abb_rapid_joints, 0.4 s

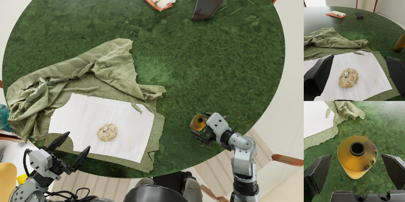R joints -37 -28 -1 -22 -2 59 66, 317 -84 93, 45 70 -55, 84 -55 -2, 82. L joints 7 44 98 -44 -35 85 -82, 155 289 226, 91 -34 -24, -33 -94 5, 82. Camera 150 10 712, 33 16 -93, 20 -98 -9
T_ROB_R: MoveAbsJ [-36.7,-28.0,-1.0,-21.7,-1.5,58.7,66.4], vmax, fine, tool0;
T_ROB_R: g_MoveTo 81.8;
T_ROB_L: MoveAbsJ [6.7,43.8,97.7,-44.2,-34.6,84.6,-82.2], vmax, fine, tool0;
T_ROB_L: g_MoveTo 81.8;

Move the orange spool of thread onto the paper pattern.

T_ROB_R: MoveAbsJ [-35.3,-27.1,0.1,-20.8,-2.1,56.2,65.4], vmax, fine, tool0;
T_ROB_R: g_MoveTo 41.8;
